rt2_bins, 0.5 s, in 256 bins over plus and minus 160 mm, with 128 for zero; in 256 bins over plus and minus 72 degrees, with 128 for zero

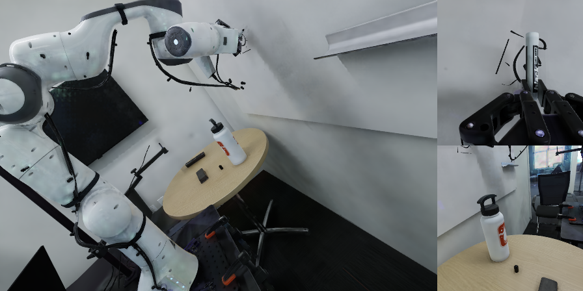R 186 -669 533, 65 -72 -23, 28 -5 96, 16. Camera -626 -282 546, 93 -11 -34, -30 -78 -56

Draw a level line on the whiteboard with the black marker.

0 128 128 128 128 128 128 254
